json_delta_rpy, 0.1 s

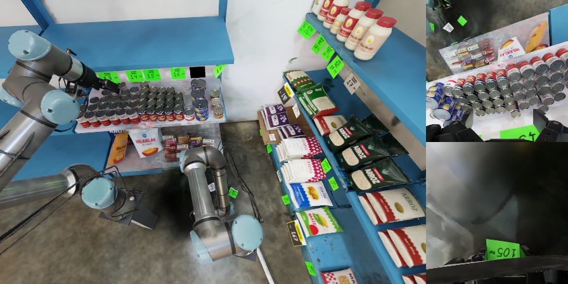R 181 -56 10, 0 0 -100, 34 94 0, 51. L 369 371 938, 49 1 -87, -1 100 1, 88. Camera -109 -200 1453, 53 13 -84, 24 -97 0

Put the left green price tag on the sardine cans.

{"right": {"position": {"x": -0.5, "y": -0.3, "z": 0.1}, "grip": 0.51}}
